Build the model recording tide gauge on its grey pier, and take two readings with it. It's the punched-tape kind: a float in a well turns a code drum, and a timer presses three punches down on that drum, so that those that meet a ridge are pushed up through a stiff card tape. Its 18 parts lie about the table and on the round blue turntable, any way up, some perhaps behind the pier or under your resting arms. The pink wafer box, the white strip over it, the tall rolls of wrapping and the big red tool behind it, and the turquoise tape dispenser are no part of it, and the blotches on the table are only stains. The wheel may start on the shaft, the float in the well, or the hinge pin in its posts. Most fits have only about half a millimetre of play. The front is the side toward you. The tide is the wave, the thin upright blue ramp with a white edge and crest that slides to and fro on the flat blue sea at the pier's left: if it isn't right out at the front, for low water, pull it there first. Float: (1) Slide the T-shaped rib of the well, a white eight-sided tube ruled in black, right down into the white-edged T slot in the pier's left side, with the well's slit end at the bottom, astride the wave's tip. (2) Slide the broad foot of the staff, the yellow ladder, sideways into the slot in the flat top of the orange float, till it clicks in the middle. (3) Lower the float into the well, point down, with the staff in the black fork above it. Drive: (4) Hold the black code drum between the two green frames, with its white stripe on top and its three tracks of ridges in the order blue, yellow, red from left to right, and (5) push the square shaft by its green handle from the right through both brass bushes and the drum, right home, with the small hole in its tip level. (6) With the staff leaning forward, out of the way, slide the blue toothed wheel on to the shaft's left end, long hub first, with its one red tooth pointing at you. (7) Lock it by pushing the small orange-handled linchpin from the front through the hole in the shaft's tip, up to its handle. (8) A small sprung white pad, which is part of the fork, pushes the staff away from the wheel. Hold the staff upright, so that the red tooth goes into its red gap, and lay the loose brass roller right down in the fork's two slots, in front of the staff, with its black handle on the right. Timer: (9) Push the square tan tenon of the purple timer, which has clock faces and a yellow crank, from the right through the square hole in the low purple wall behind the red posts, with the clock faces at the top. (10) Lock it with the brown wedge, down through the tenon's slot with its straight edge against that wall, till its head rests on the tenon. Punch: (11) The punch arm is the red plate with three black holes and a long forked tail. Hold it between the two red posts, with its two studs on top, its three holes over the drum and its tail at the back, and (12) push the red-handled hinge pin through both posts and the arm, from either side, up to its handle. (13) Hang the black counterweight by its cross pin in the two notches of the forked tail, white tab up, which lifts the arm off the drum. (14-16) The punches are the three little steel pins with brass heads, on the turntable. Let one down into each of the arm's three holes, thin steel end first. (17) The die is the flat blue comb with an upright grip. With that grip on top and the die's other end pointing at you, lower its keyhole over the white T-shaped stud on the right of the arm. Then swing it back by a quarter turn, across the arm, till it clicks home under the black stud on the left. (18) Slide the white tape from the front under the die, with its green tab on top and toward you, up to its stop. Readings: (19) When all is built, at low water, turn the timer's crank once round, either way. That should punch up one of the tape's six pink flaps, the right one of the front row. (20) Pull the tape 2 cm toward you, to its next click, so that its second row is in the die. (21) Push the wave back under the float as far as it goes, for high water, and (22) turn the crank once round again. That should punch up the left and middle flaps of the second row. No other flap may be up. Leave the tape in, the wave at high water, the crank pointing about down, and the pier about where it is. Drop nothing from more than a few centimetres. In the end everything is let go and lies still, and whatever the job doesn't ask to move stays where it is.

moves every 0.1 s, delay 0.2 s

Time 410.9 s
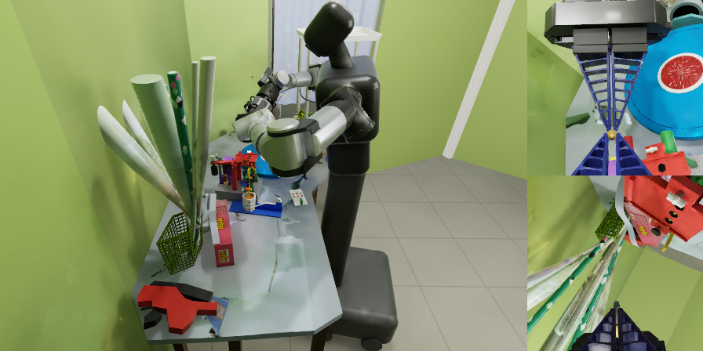C535 R482646543457543421584550482004e566621639 L484642541494544590584550481007e512596417

L500500500500500500494
L500500500500500500494
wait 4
R500500500500500500514
R500500500500500500513
R500500500500500500510
hold
hold
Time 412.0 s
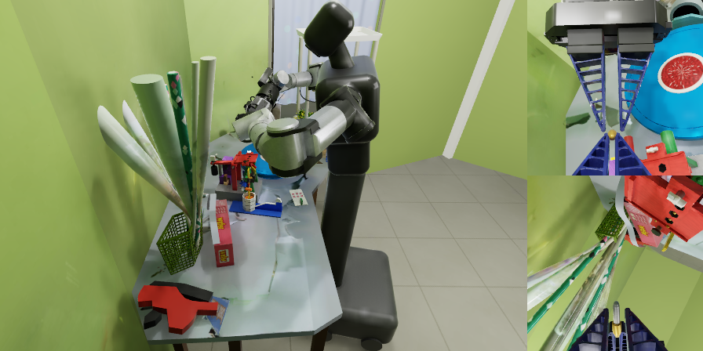C535 R482646543457543421584550482016e566621639 L484642541494544590584550481007e512596417

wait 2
R503497505
R505494510
R506494509
R506494508
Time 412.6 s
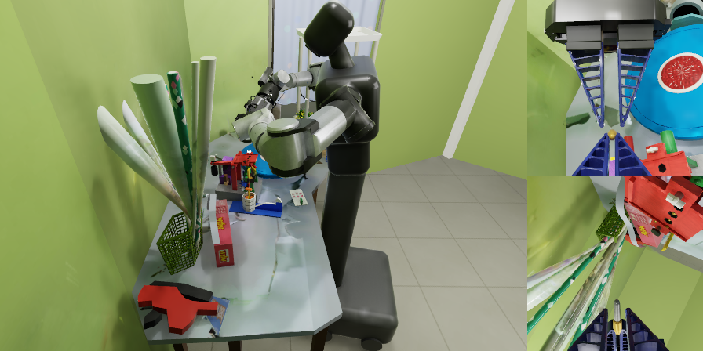C535 R483645545457543421584550481017e568620640 L484642541494544590584550481007e512596417

R507494509
R506494510
R506494509
R505495507
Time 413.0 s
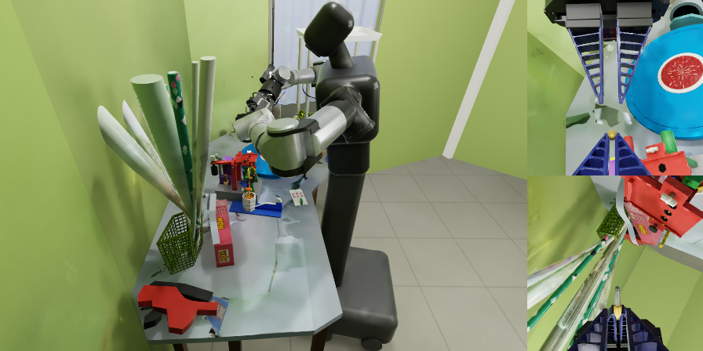C535 R485642549457543421584550481017e571618641 L484642541494544590584550481007e512596417

R503493503
R502491500
R501490499
R501491499
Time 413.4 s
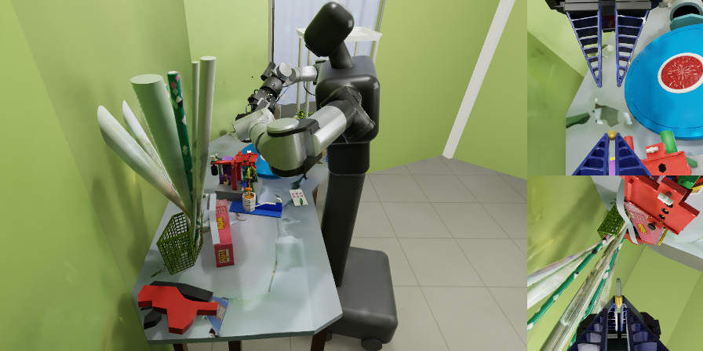C535 R486640551457543421584550481017e573616642 L484642541494544590584550481007e512596417

R501491499
R501494498
R501494498
R501494499
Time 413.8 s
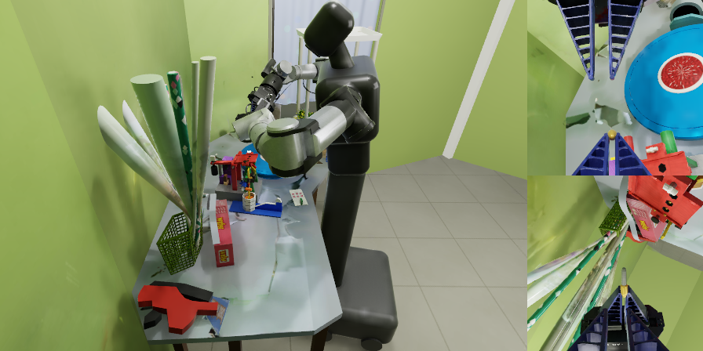C535 R486638551457543421584550481017e572615643 L484642541494544590584550481007e512596417

R501494499
R501494499
R502494499
R501495499
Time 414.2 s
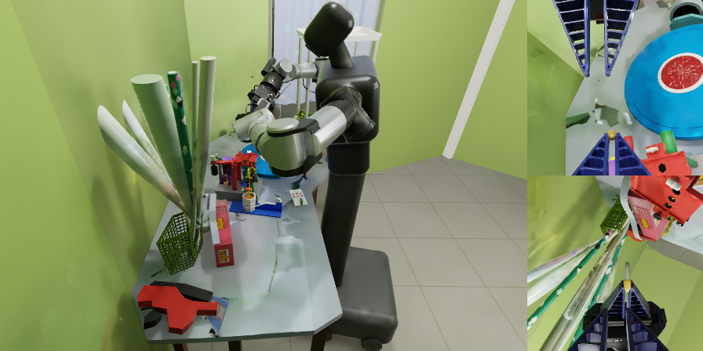C535 R486636551457543421584550481017e572614643 L484642541494544590584550481007e512596417

R501495498
R501495499
R501495499
R501495499
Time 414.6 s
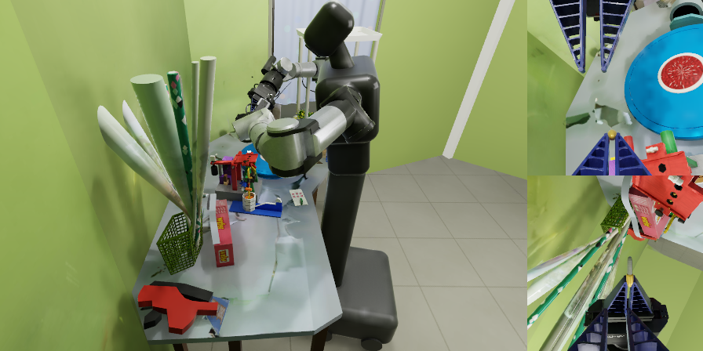C535 R486634551457543421584550481017e572613643 L484642541494544590584550481007e512596417

R501495498
R501495498
R502495499
R502495499
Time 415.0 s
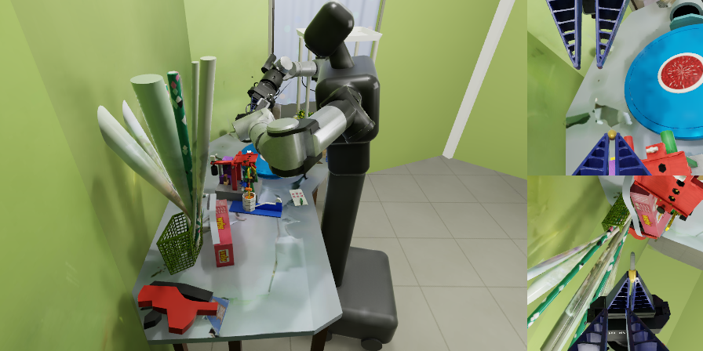C535 R486633551457543421584550481017e572612643 L484642541494544590584550481007e512596417

R501496499
R501497499
R501498499
hold
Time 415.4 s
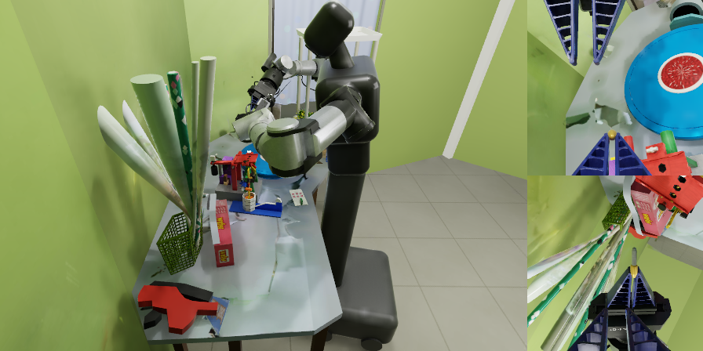C535 R486632551457543421584550481017e572611644 L484642541494544590584550481007e512596417

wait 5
R501501503e503499501
R505503513500501499500e512499502
R510507525e523498502
R514508533e530496502
R517508536e533493502
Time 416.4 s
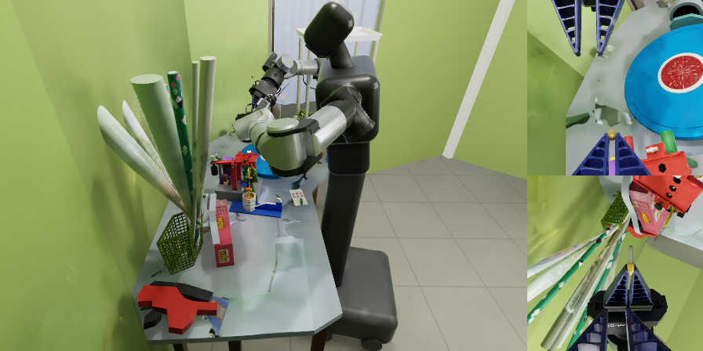C535 R489632555457543421585550482017e577610644 L484642541494544590584550481007e512596417

R519506535e533490501
R519503530e529489500
R515501524e522490499
R509501515e513493499
